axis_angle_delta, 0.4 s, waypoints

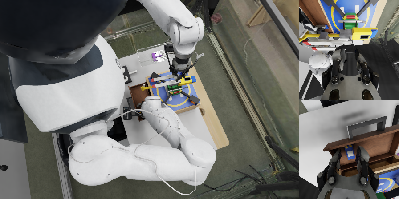R 164 -55 99, -21 21 -95, 24 96 16, 47. L 380 -5 343, -2 -26 -97, 99 -10 0, 26. Camera 145 -257 1072, 8 25 -96, 95 -32 0

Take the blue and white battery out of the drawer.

right position: -0.2 0.1 -0.3; gripper: 0.0
left position: 0.0 0.0 0.0; gripper: 0.0
